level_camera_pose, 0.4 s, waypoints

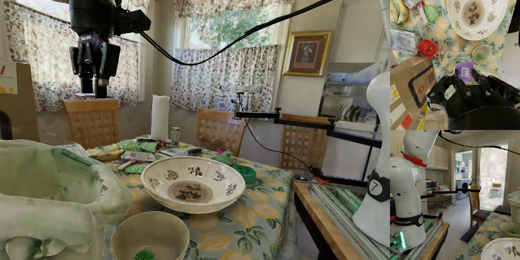R -211 27 404, 0 100 -3, 84 -1 -54, 48. Camera 346, 2 22 98, 100 -8 0
R447507351500600497584499446048

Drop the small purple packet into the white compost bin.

R444499320501600500582499443007
